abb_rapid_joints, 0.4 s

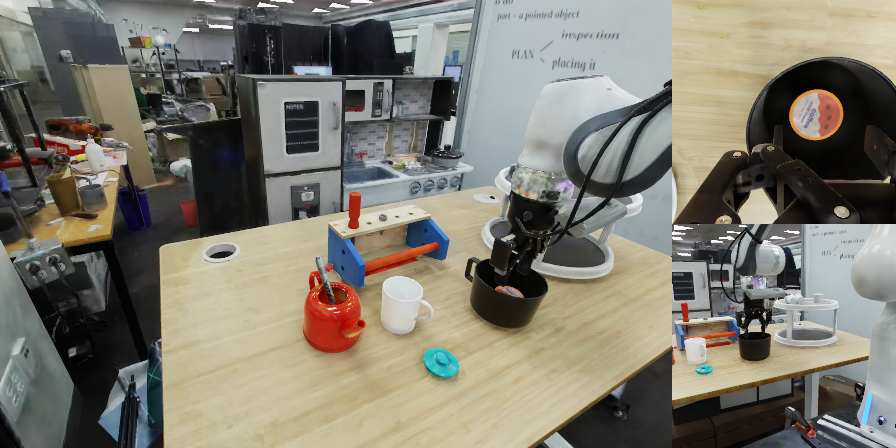R joints 0 10 9 -132 -3 142 9, 517 81 90, -1 0 -100, -1 100 0, 67. Camera 257 631 454, 76 -46 -46, -50 -86 2
MoveAbsJ [-0.2,9.6,9.0,-132.2,-2.7,142.2,8.9], vmax, fine, tool0;
g_MoveTo 67.4;

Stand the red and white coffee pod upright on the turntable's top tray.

MoveAbsJ [-0.1,14.0,8.7,-133.6,-4.1,148.4,9.9], vmax, fine, tool0;
